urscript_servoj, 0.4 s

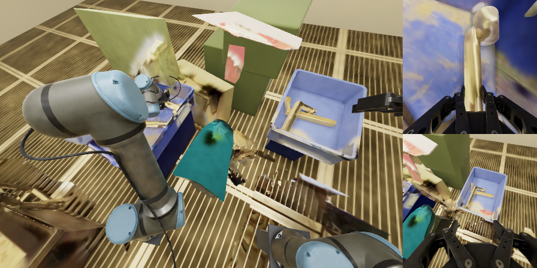R joints -73 -54 -110 -78 82 16, 376 -367 437, 49 -1 -87, -1 -100 0, 87. L joints -67 -120 -109 -21 82 -51, 672 403 39, 39 2 -92, 88 -31 37, 42. Camera 78 2 767, 47 16 -87, 17 -98 -9
servoj([-1.2735, -0.9467, -1.9283, -1.3652, 1.4391, 0.2728]) # right
rq_move(0) # right
servoj([-1.1746, -2.0917, -1.9004, -0.3652, 1.4241, -0.8888]) # left
rq_move(134) # left

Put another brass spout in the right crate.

servoj([-1.1734, -2.0549, -1.9011, -0.4010, 1.4240, -0.8870]) # left
rq_move(252) # left
